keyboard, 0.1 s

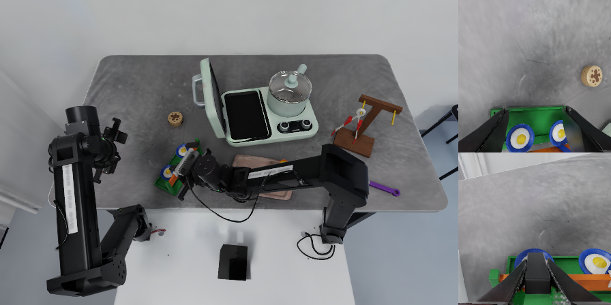R -169 718 343, -80 44 42, 47 0 88, 17. L -328 639 364, -9 87 49, 33 -44 84, 46. Camera 860, -1 87 49, 100 1 0

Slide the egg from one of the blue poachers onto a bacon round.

R> a1 r6 w1 x17
